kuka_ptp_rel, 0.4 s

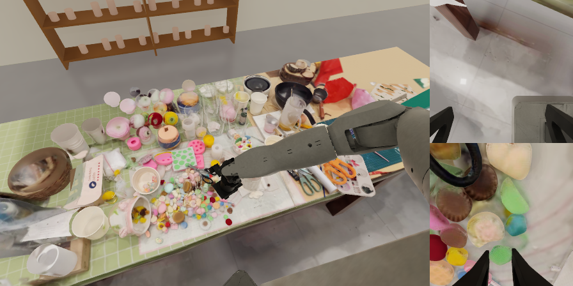R joints -39 -57 86 94 -118 -27 -47, 419 -281 13, 6 0 -100, -9 -100 -1, 22. L joints -27 50 -21 -108 65 30 -32, 327 330 21, 43 0 -90, 0 -100 0, 89. Torso joints -66. Base. Head -40 54. Camera 182 5 861, 44 -40 -80, -65 -76 2

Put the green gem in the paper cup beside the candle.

R: PTP_REL {A1 -0.35, A2 -0.81, A3 -0.18, A4 2.03, A5 -0.83, A6 0.09, A7 -1.59}
R: GRIP(13.1)
L: GRIP(88.9)
